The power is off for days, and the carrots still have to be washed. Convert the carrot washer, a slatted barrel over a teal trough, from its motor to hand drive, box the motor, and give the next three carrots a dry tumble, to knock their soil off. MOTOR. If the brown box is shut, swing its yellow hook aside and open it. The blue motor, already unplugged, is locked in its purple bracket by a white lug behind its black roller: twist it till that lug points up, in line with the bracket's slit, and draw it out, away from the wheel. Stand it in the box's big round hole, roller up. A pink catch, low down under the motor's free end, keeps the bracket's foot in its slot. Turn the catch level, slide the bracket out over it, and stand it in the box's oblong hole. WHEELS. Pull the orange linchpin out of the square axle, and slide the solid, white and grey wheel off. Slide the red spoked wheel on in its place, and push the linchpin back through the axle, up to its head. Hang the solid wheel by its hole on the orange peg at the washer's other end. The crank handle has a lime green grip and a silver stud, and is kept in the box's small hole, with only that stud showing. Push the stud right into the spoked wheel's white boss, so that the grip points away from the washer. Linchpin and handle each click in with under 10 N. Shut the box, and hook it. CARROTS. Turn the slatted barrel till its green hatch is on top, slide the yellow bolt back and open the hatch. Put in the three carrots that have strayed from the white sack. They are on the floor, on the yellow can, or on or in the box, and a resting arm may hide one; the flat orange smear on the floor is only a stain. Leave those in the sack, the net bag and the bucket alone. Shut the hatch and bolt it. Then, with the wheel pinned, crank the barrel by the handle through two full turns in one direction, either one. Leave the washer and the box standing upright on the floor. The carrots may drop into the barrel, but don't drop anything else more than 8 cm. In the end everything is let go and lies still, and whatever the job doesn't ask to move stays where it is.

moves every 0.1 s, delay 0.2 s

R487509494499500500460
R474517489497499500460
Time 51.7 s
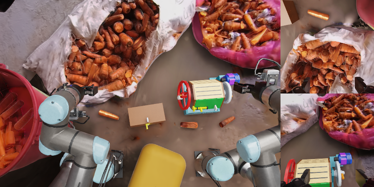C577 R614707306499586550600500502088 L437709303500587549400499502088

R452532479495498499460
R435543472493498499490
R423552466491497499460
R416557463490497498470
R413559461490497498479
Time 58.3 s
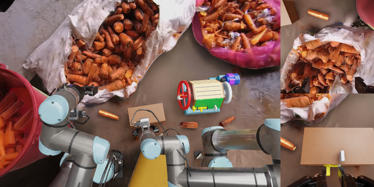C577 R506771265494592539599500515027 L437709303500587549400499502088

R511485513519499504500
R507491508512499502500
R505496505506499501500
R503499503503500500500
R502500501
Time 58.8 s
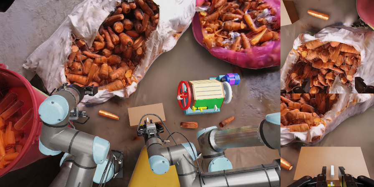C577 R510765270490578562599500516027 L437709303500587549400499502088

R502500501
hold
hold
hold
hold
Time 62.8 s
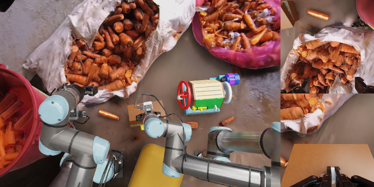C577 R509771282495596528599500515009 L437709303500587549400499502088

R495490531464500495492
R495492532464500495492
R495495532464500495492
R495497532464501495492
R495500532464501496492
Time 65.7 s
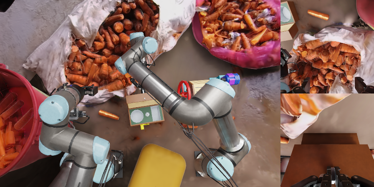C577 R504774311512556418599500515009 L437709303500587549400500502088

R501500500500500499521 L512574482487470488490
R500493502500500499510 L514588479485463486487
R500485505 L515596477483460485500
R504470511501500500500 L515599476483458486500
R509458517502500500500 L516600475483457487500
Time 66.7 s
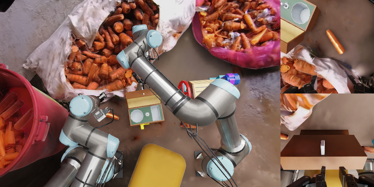C577 R511763317513562422599500516030 L445755293498598522424512436063

R615483522530502503500 L513584479485462495500
R617486515531502503500 L511569482488469496500
R617487509531502503500 L509557485490475497500
R617489500532502503500 L506538489493483498500
R616491492532502503500 L503524493496489499500
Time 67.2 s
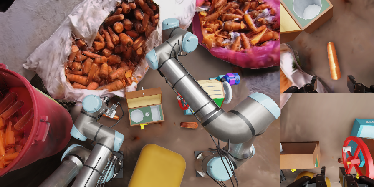C577 R547757325509584447599498514030 L449784286499600504459503409063

R614494482531502503500 L502513496498494499500
R612496474531502504500 L501507498499497500500
R609498466530502504500 L500503499
R606500461530502504500
R604501456529502504500
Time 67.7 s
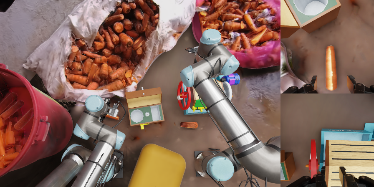C577 R579754322505596473599498511030 L450789285500600500467500406063

R602501454529502503500
R595502455527502503500
R587502457525502503500
R572502464520502502500
R559502470517501502500
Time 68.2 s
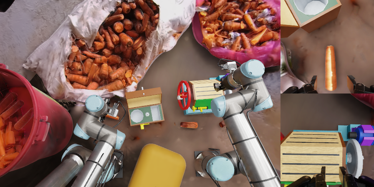C577 R610754310500600504600499509030 L450790284500600500468500405063

R539501479511501501500
R524501487507501501500
R513501492504500501500
R506501496
R503501498
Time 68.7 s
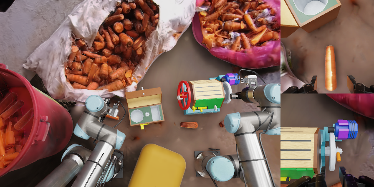C577 R626754302499598520600500508030 L450790284500600500467500405063

R501501498
hold
hold
hold
hold
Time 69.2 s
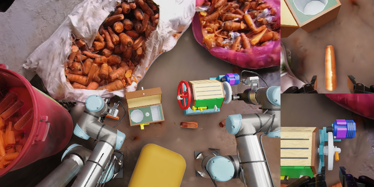C577 R627754301498598521600500508030 L450789284500600500467500405063

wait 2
R500510503 L500509500
R499521505 L500518500
R499537508499501499500 L501533499
R499549510 L500546499499499500500
R500548509 L500553498
R500543508 L500556498499498500500
R500532506 L500548498
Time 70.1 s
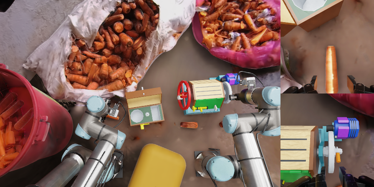C577 R627761303498598521600500507030 L450796285500600500468500405063

R500523504 L500540498
R500515503 L500529498
R500509502 L500521498
R500505501 L500513498
R500502500 L500508498
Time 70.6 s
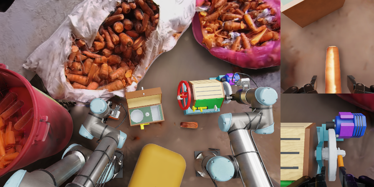C577 R627771304499598520600500507030 L450809285500600500469500405063

L500505499
L500503499
L500502499
hold
hold
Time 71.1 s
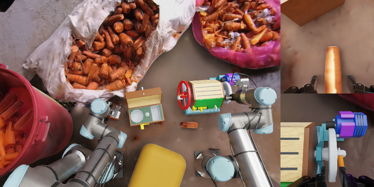C577 R627772304499598520600500507030 L450812285500600500469500405063

hold
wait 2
R500500500500500500471
R500500500500500500471
R500500501500500500471
hold
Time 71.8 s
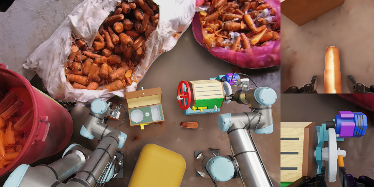C577 R627772304499598520600499507030 L450812284500600499469499405063

R500500500500500500486
R500500500500500500486
R500499502499500500486
R500497503498500500490
R500495507496500500490
R500493510494500500490
R499491515491500500490
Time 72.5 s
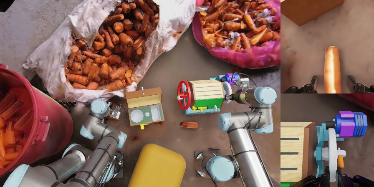C577 R627772305499598519600499507015 L450812284500600499469499405063

R499490518489500499490
R499491521488500499490
R498492524487500499490
R498494525487500499490
R498496526487500499490
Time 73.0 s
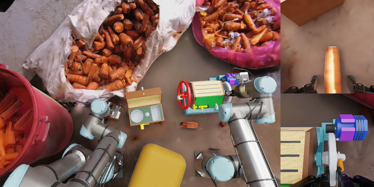C577 R627769309500600509600500507015 L450812284500600499469499405063

R498499526486500499490
R498501526486500499490
R499503524487500499490
R499505522489500499490
R499505518491500499490
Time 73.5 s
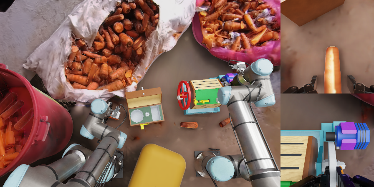C577 R626769317501600493600500507015 L450812284500600499469499405063

R499505515493500499490
R500503510495500500490
R500502507
R500501504
R500500503
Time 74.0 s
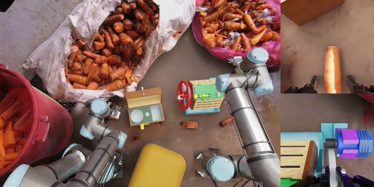C577 R626770321501599485600500507015 L450812284500600500469499405063

hold
hold
hold
hold
R500499501501500500516
R500499501501500500516
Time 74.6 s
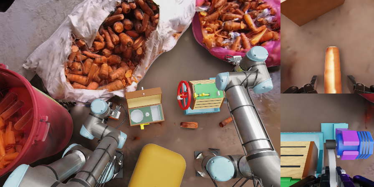C577 R626770321501599484600500507015 L450812284500600500469499405063

R500499501501500500516
R500499501501500500516
R500491501500500500509
R500482502
R500468504
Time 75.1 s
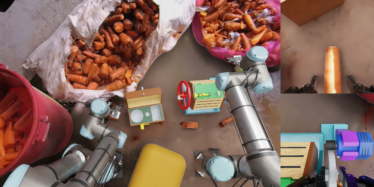C577 R626770322501599485600500507031 L450812284500600500469499405063

R499455507
R490450491509500500500
R481448475518500501500
R469455452530500502500
R460464434538500503500
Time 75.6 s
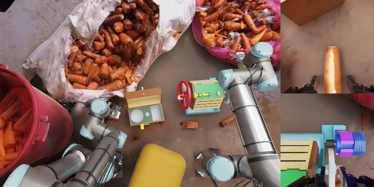C577 R625761322501599486600500507031 L450812284500600500469499405063

R452473426544500503500
R448479423548500504500
R441486435550500504500
R440491448548500504500
R450496467539499505500
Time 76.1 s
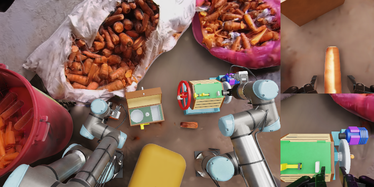C577 R610748301500595530600498507031 L450812284500600500469499405063

R449500489535499505500
R445503507534499506500
R447504516530499505500
R449503520527499504500
R461501517520498503500
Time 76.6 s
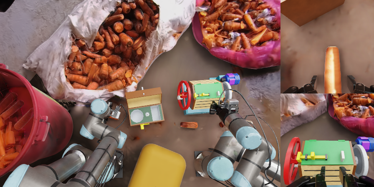C577 R596747293498579562600498506031 L450812284500600500469499405063

R473499511514498503500
R484499506508498502500
R492499503504499501500
R496499502
R498499501
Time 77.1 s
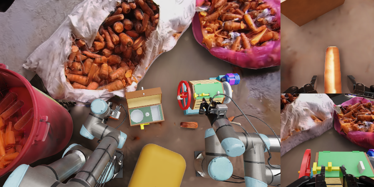C577 R586748297495565576600500507031 L450812284500600500469499405063

hold
hold
hold
hold
hold
hold
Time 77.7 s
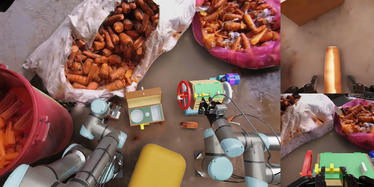C577 R585747298494564577600500508031 L450812284500600500469499405063

hold
hold
hold
R500505506
R500510512
R499517521
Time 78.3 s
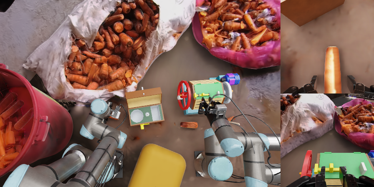C577 R585748298494564576600500507031 L450812284500600500469499405063

R500522528
R500521527
R501518525
R502514519
R502510514
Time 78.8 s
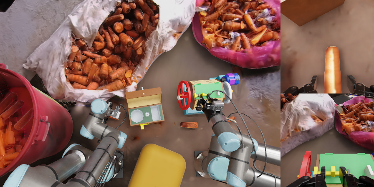C577 R584752303494565576600500507031 L450812284500600499469499405063

R501507509
R501504505
R500502503
hold
hold
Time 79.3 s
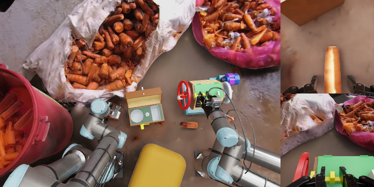C577 R584755307494564577600500507031 L450812284500600499469499405063

hold
hold
hold
hold
R500500500500500500470
